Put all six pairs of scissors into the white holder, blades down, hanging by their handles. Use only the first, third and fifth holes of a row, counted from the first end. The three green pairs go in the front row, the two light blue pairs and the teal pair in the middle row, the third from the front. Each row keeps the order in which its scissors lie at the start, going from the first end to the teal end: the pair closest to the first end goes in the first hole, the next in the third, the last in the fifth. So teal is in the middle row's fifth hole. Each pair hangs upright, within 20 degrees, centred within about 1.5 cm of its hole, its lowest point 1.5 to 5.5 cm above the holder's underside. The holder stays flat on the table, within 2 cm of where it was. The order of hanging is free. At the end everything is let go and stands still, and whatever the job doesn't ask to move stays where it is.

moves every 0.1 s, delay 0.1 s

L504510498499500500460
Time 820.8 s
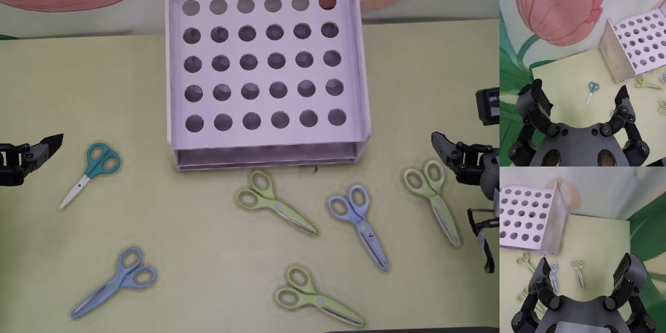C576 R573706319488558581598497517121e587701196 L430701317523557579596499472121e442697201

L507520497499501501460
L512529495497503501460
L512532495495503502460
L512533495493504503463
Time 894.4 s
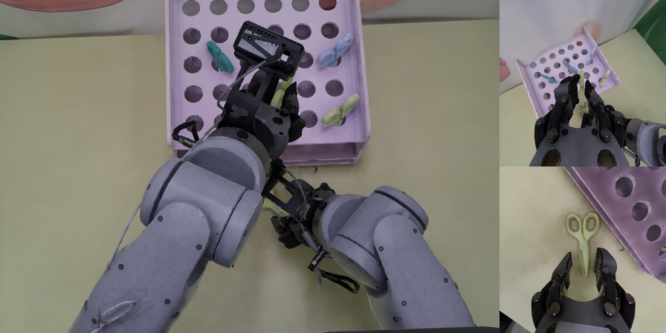C576 R514753300461587530561500579042e575702211 L512701328535558574591499458008e446694223

R501508498 L500508499
R501508498 L501508499
R500508498 L501508499
R500507498 L501506499
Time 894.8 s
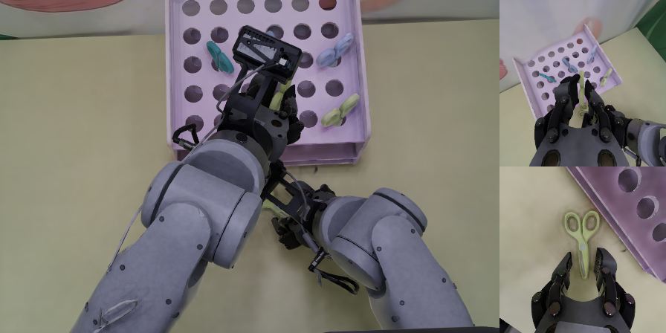C576 R515756300461587530561500579042e575702211 L512704328535558574591499458008e446694222

R500504498 L501503499
R501502499 L501501499
R501502499
R501502499
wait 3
R500500499499499500460 L501503500
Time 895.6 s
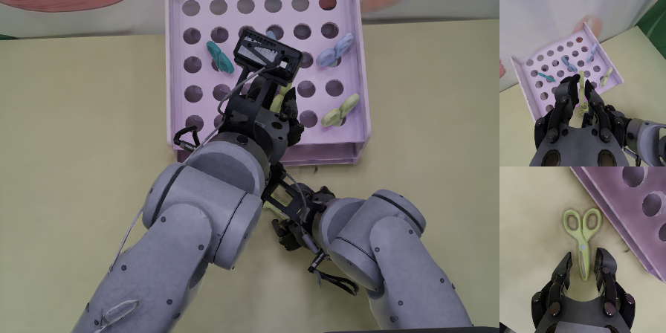C576 R515757300462587530561500579042e575702211 L512705328535558574591499458008e446695222

R500500499499499500460 L501505500
R500499501500500500473 L500507500
R500499501500500500484 L500506501
R500499501500500500484 L500506500
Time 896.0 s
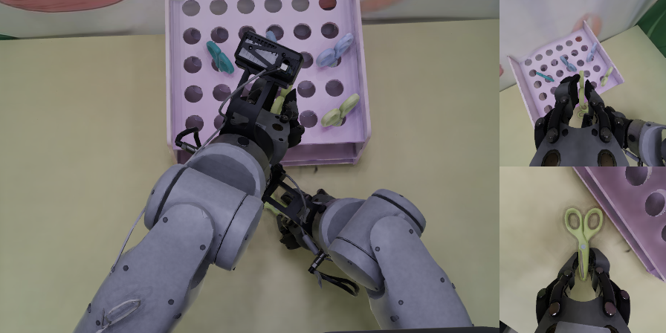C576 R515757300461588529561500579018e575702211 L512707328535558574591499458008e446695221

R500499501500500500484 L501506500
R502493499 L501508500
R504487497 L500509501
R511485492 L500509500
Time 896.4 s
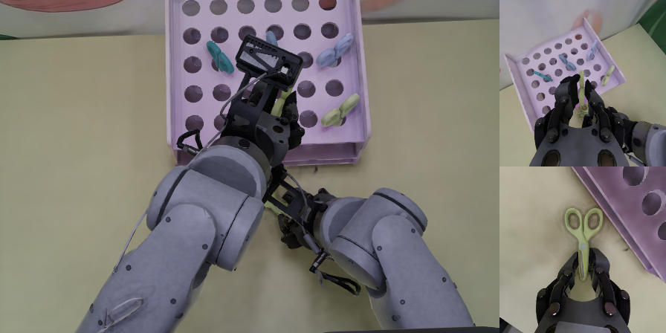C576 R515756300462588529561500579018e576702211 L513709328535558574591499458008e446695220

R517487487 L500509500499500501493
R521492485 L500510500
R520495486 L500509501
R513499490 L500505501
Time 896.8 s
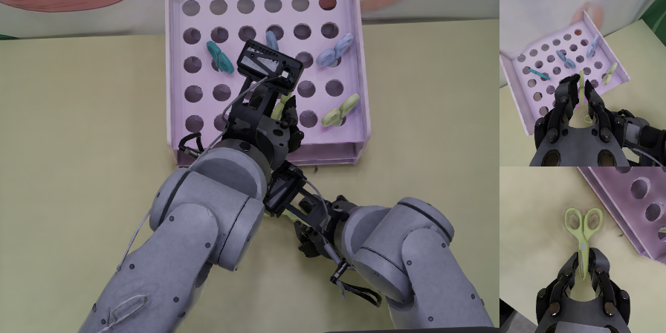C576 R523751295461587529561500579018e580702206 L513714328534558574591500458008e446695220

R511500492 L500509500
R511499491e515498493 L501511500499500500493
R510499492e515498494 L500511500
R509500493 L501508501
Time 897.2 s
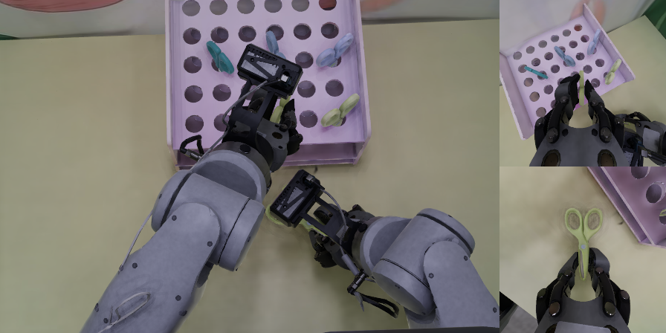C576 R527750292462588529561500579018e584702203 L512717328534559573591500458008e446695219

R506500493 L501507500
R506500494 L501507499
R505500496 L501505500
R504500496 L501506500
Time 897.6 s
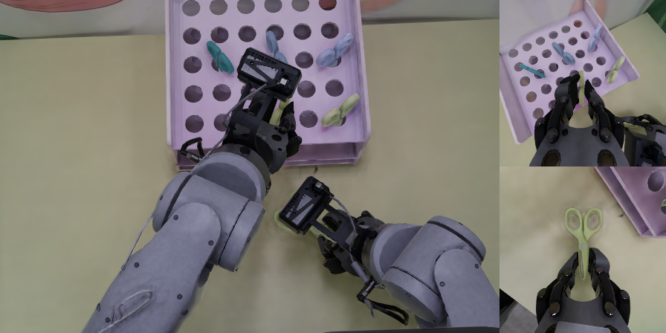C576 R529750290462588529561500579018e587701201 L512720329534559573591500458008e446695219

R504500496 L501506500
R504500495e511498498 L501507499
R503500497e511498500 L501504500
R502501498 L501502500
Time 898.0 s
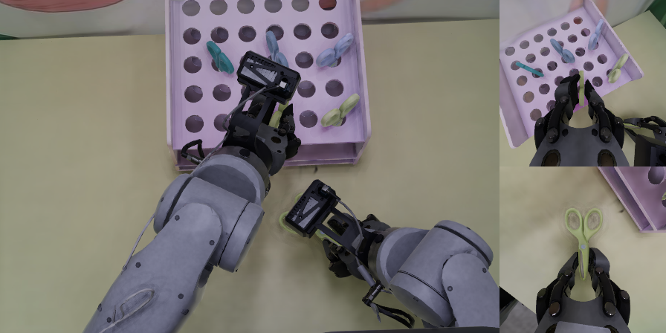C576 R531751289462588529561500579018e589701200 L512722329534559573591500458008e446695218

hold
hold
hold
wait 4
R499493500 L501499500500500500535
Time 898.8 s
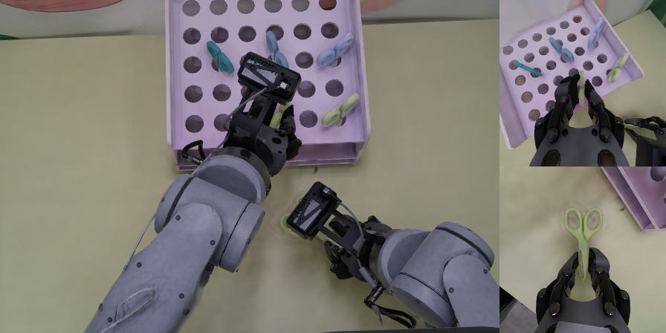C576 R531750289462588529561500579018e590700200 L512722329534559573591499458008e446695218

R499487501 L500499500500500500535
R497480505503500504490 L499491497500500501527
R495477507506500508490 L497483494500500501509
R495478508509500511490 L496478491498501497500
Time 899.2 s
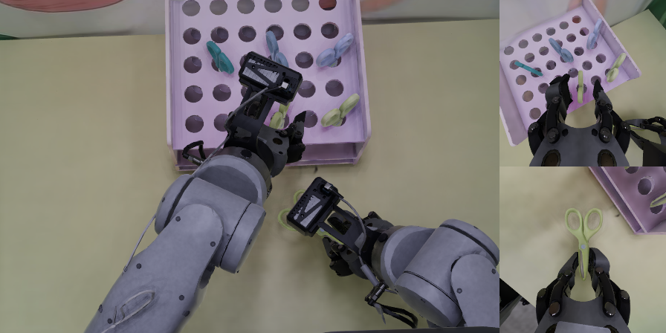C576 R529743291456584533561500580018e592700199 L513719327534560572591499458042e445696218

R495480508510500514490e514495486 L493480489496502494500
R495481509511500515490e514495486 L490483486493503489500
R496483510511500514490 L489486483491504486500
R494484510510500514490 L487490482490504485500
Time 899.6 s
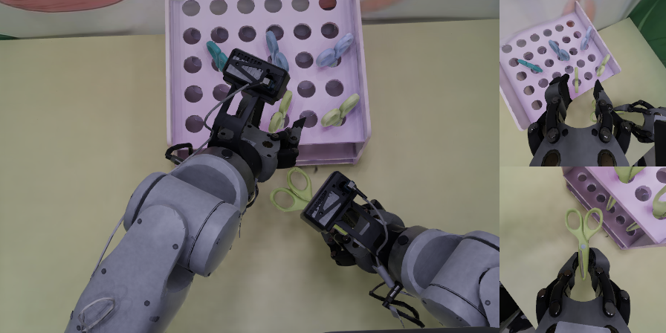C576 R525733295439565545560501580018e595699195 L511712321548560564586481453042e442696215

R494485511510501515490 L487492480490504485500
R493487512510501515490 L487495479489504486500
R492489512510500514490 L487498479489504486500
R491489513510500515490 L488501479490504485500
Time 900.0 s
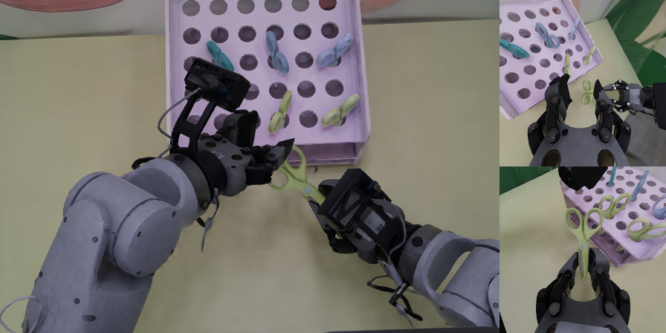C576 R521725301427541554560501580018e595699193 L508708312566556550575455452042e439696210

R490490514510500515490 L489503478489505485500
R492493513509500512490 L496508486491503489500
R493495510507500509490 L503510497494502493500
R496499505503500505490 L509507504497501496500
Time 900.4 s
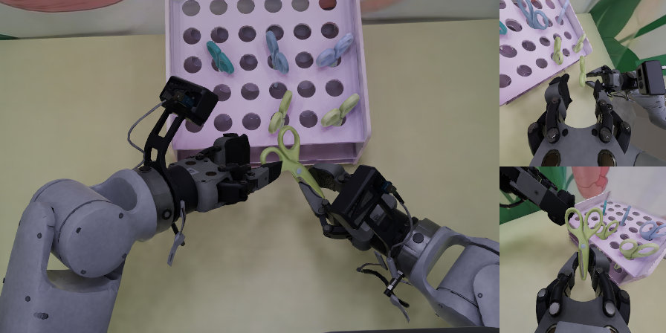C576 R518721306421519558559501580018e594699194 L507710306578549540563437454042e439696207

R498501501 L508503510
L508500509
L507500508
L505501507
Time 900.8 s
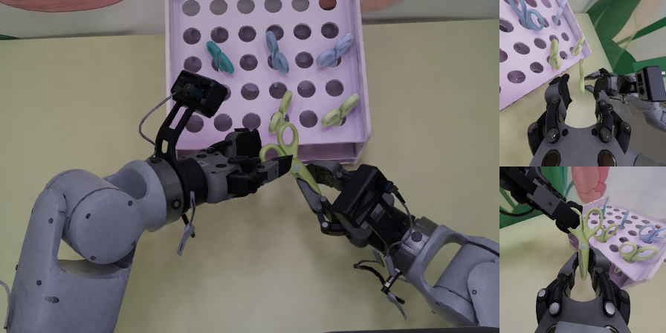C576 R518721306421518558559501580018e593699195 L510711309578548540562436455042e441696210

L504501506
L504501505
L504500505
L504500506
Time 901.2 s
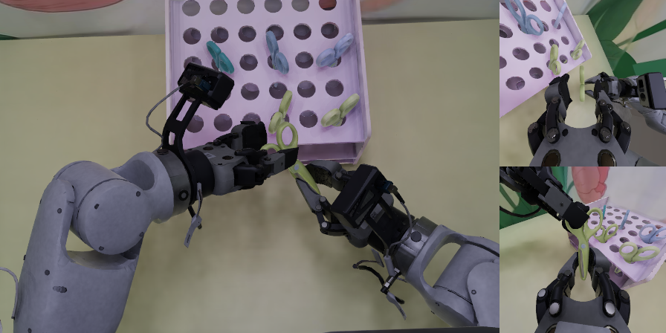C576 R518721306421518558559502581018e593699195 L512711311578548540562436455042e442696212

L503500505
L502500503
hold
hold
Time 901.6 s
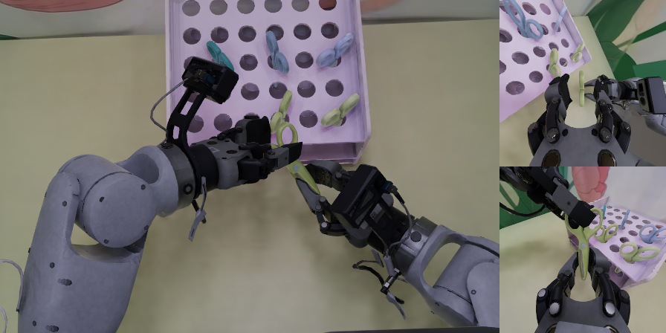C576 R518721306421518558559502581018e593699195 L513711313578548540562436455042e443696213

hold
hold
L500500500500500500460
L500500501500500500460
L500500501500500500472
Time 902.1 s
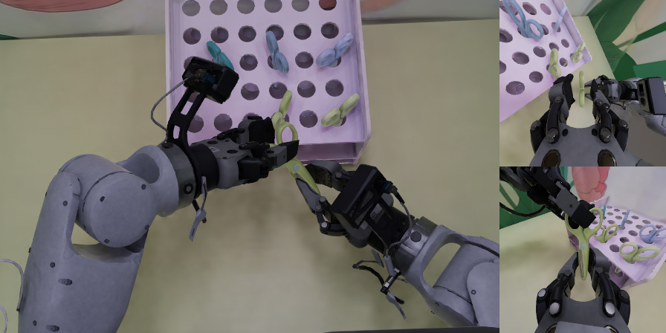C576 R518721306421518558559502581018e593699195 L513711313578548540562436455010e443696213

L500500500500500500491
L500499500500500500493
L500500500500500500493
R500500500500500500526 L500500500500500500493
R500500500500500500526
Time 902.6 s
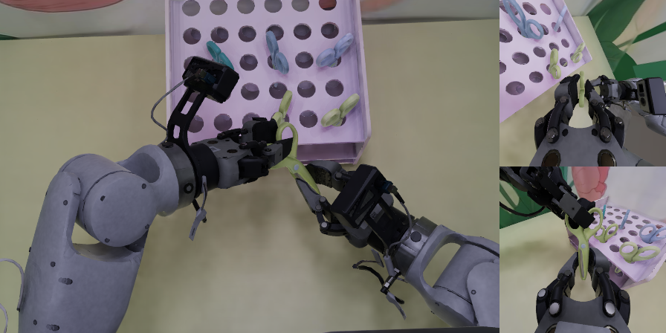C576 R518721306421518558559502581019e593699195 L513711313578548540562436455009e443696213

R500500500500500500520
hold
hold
hold
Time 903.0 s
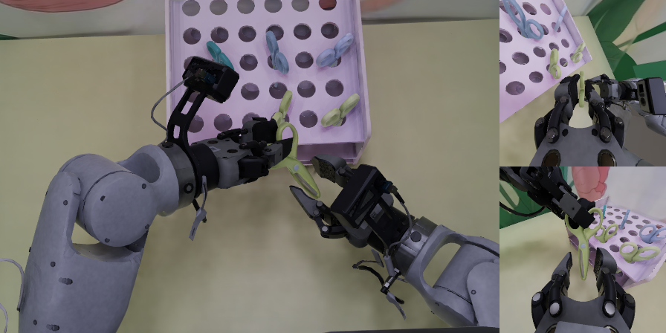C576 R518721306421518558559502581042e594699193 L513711313578548540562436455009e443696213

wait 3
R509499494
R518498487
R529499485498504498500 L496495503502499503493
R534500484496507497500 L493491505504498506493
R523500489497505498500 L495492503504499504493
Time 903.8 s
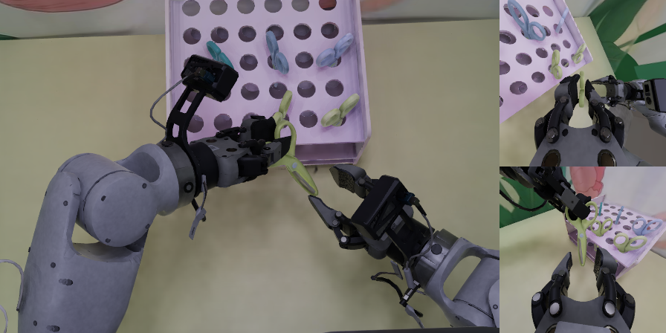C576 R527720301424520561563503578042e597697188 L512709314575550542566440454009e442696214

R524497497495508496500 L493493504506497508493
R531492503493514495500 L489491507509495513493
R522491501496510497500 L494491503507498509493
R519490504495510497500 L493493503507498509493
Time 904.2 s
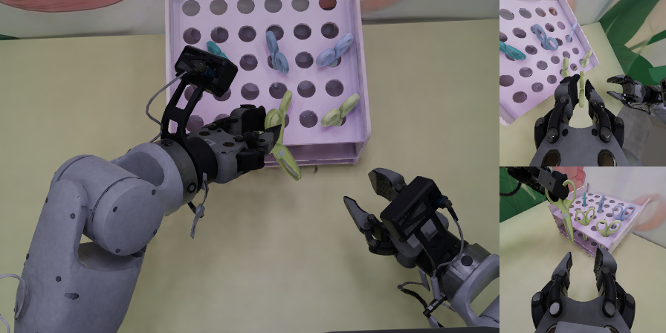C576 R536718301433528569572504569042e598695182 L509706316567555550574452453009e441696214

R526487512493514496500 L488493507509495513493
R518486509496510498500 L493493504507497508493
R517485510496510497500 L494493504507498508493
R523483515493514495500 L487494508509495513493
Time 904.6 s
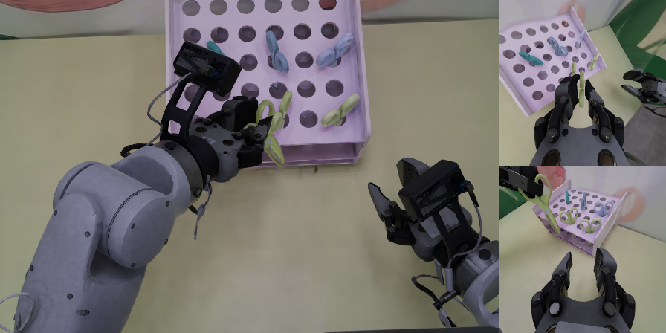C576 R544715304446538575582505556042e596695180 L505704318557558559582467453009e439695214

R515482513497509497500 L492495505507497509493
R513481513497509498500 L493495504506498509493
R519485515494512496500 L489497506507496511493
R514481514497510497500 L492496505507497509493
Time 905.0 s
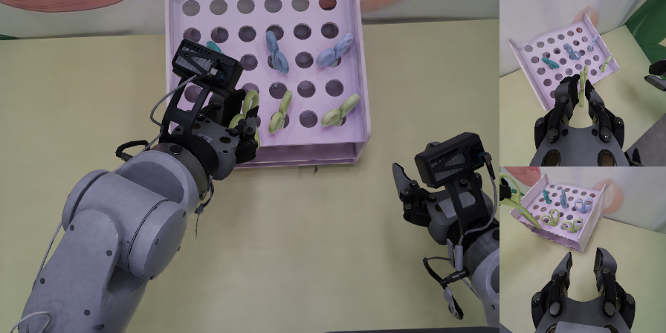C576 R552710309462548579591504542042e593698184 L501702321544559568588486456008e437695215

R510484512497509497500 L492498505505498506493
R509487510496510497500 L491498506504499505493
R507486510497509498500 L491497506503499505493
R504490507498506499500 L494498503502499504493
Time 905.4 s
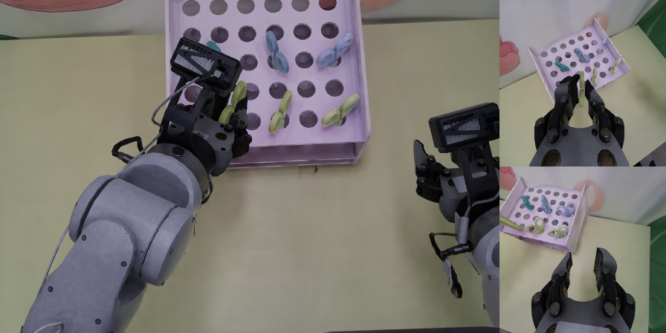C576 R558705314476555580596502527042e589700192 L497700323536557573591497458008e435694215

R503492506498504499500 L494499503
R503494504498504499500 L494501503
R503493505499504499500 L492501504
R502495504499504499500 L493500504
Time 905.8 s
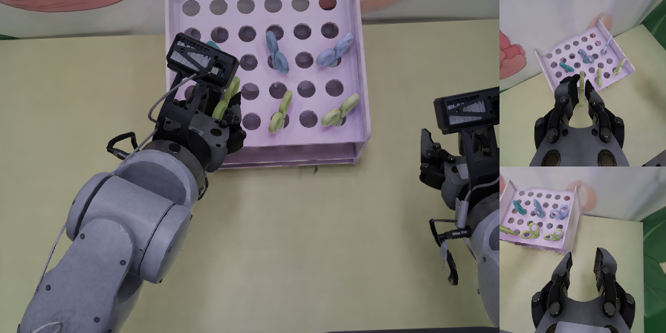C576 R560703316484558580598500520042e587701197 L495700325535557574591499458008e434694216

R501496502 L493500504
L493501504
L494502504
L496502502
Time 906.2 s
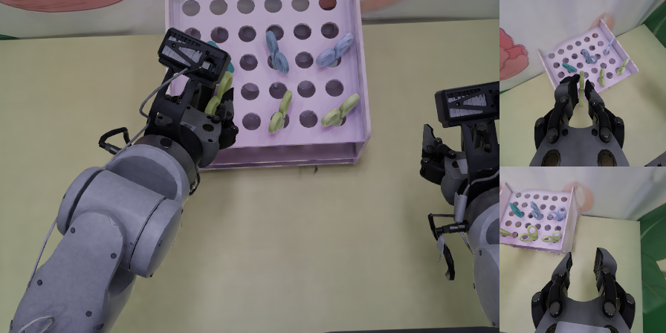C576 R560702317486559580598500518042e586701199 L493700326534557574591499458008e433693217

L498501501
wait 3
L499503501
L499506501
L499508500
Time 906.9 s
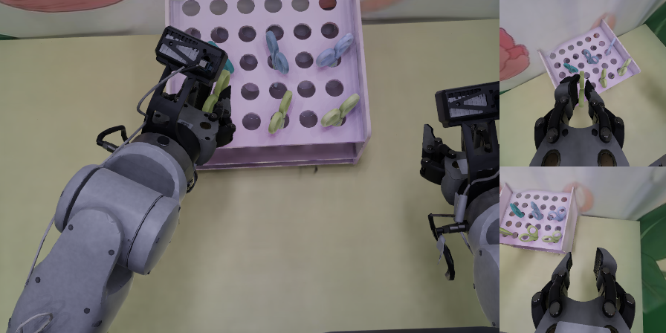C576 R560702316486559580598500518042e586701199 L492701327534557575591500458008e433693216

L500509499
L500509499
L501509499
L501509499
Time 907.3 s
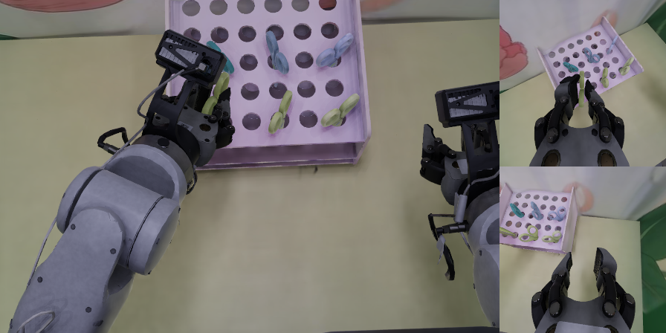C576 R560702316486559580598500518042e586701199 L492704327534557575591500458008e433694215

L501509499
L500507499
L500504499
hold
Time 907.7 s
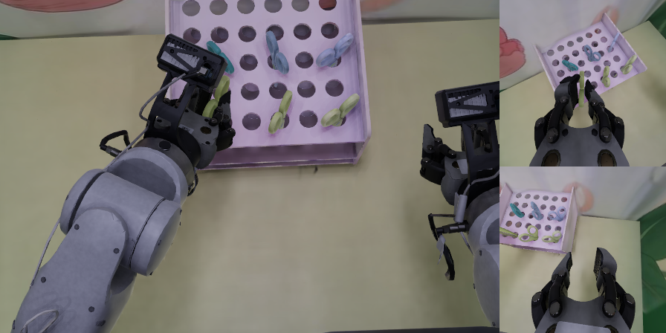C576 R560702316486559580598500518042e586701199 L492706327534557574591500458008e433694215

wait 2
L501508500
L502515501
L502523500498500500493
L502524500497500500493
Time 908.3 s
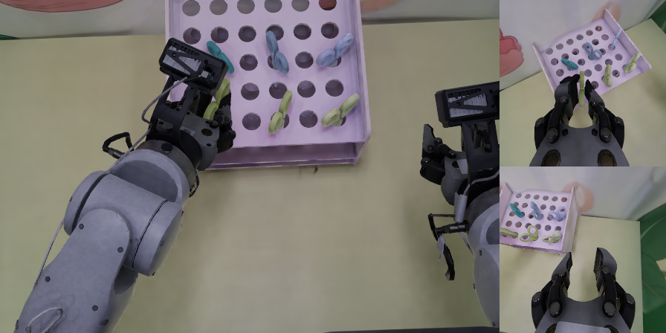C576 R560702316486559580598500518042e586701199 L492711327534558574591500458008e433694214

L502519500
L502515500
L502513500499500501493
L502512500
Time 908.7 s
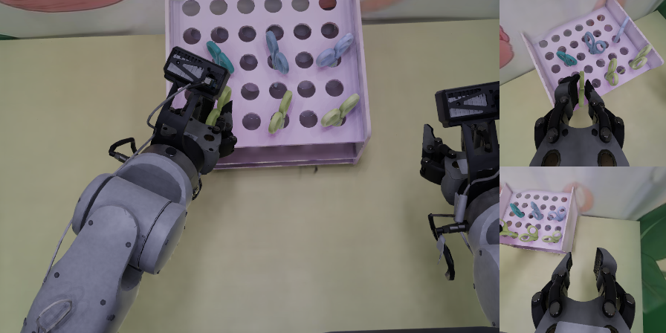C576 R560702316486559580598500518042e586701199 L492718327534560573591500458008e434694213

L502509500
L501505500
L502506499
L502506500
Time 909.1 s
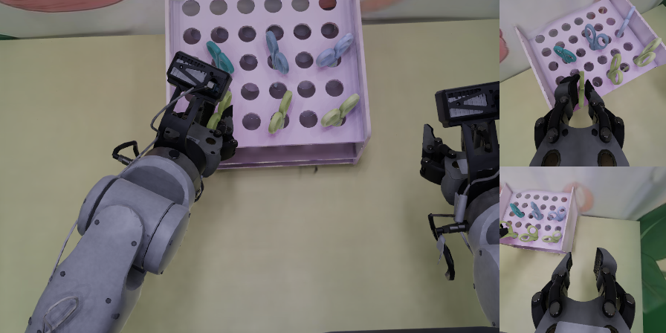C576 R560702316486559580598500518042e586701199 L492721328533560573591500459008e434694213

L502507499
L501506500
L502504500
L502501500
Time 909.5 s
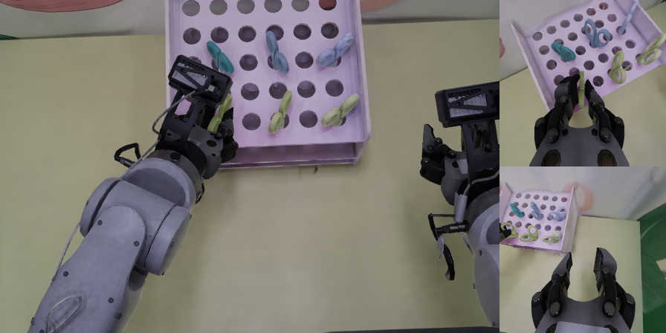C576 R560702316486559580598500518042e586701199 L492723328533560573591500458008e434694212

hold
hold
hold
L501500499500500500535
L500500500500500500535
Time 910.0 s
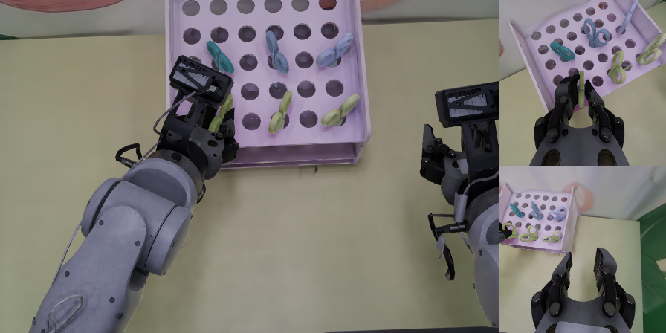C576 R560702316486559580598500518042e586701199 L493723328533560573591500458012e434694212

L500500500500500500527
L500500500500500500508
hold
hold
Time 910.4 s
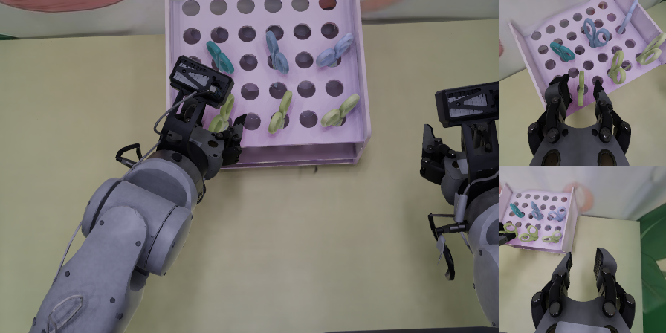C576 R560702316486559580598500518042e586701199 L493723328533560573591500458042e434694213

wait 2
L500490499
L499480498
L497471498
L495470497
L494470493
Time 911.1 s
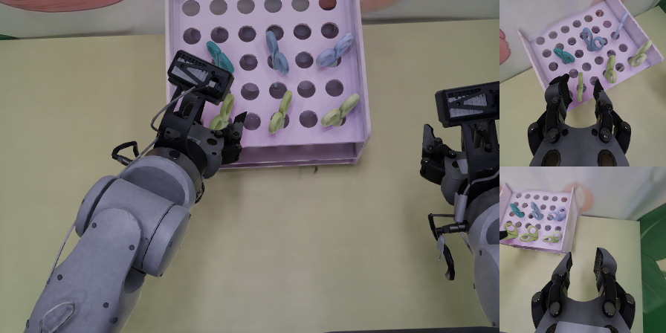C576 R560702316486559580598500518042e586701199 L493716326534560572591499458042e434694213

L494471491
L493475490
L493478489
L493484491
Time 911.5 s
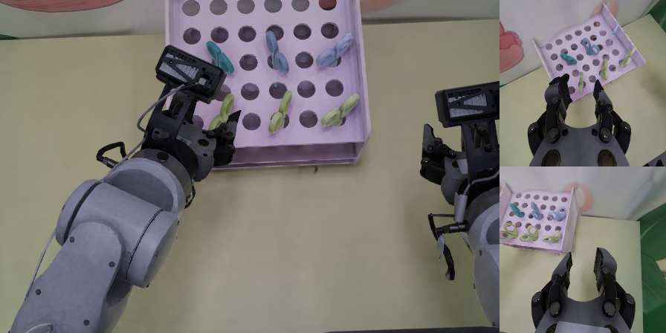C576 R560702316486559580598500518042e586701199 L491704321534560572591500458042e431694212

L494488493
L496494496
L498498499
hold
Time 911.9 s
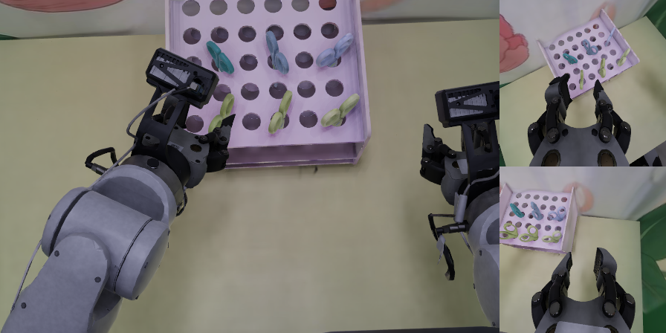C576 R560702316486559580598500518042e586701199 L490701320534560573591500458042e430693212

hold
hold
hold
hold
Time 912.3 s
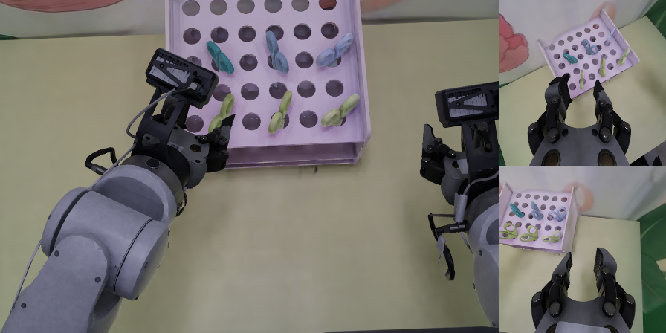C576 R560702316486559580598500518042e586701199 L490701320534560573591500458042e430693212

hold
hold
hold
hold
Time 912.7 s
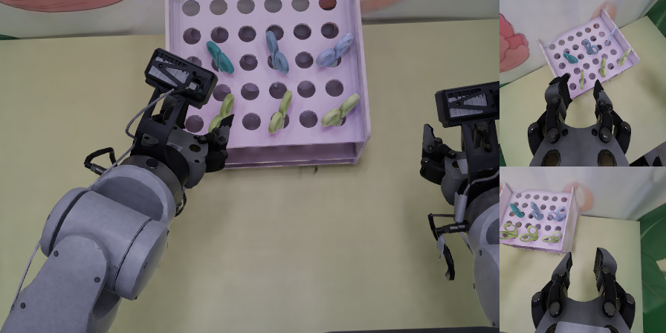C576 R560702316486559580598500518042e586701199 L489701320534560573591500458042e430693212

hold
hold
hold
hold
